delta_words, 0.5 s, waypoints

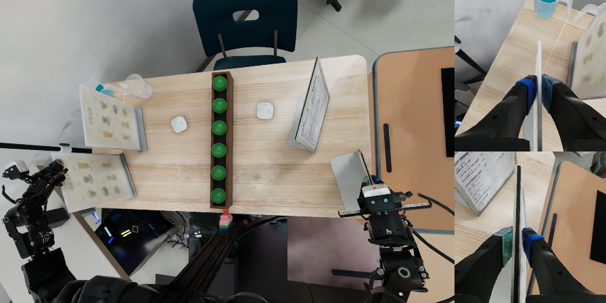R 222 576 -37, 1 63 78, 92 -32 25, 6. L -704 562 3, -26 65 71, 92 -5 38, 3. Camera 850, -22 97 5, 97 22 0

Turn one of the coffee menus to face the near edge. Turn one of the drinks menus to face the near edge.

R up 22 away 18 tipaway 1 cw 14 tipright 2 close 6 L left 10 up 16 near 4 ccw 6 close 3
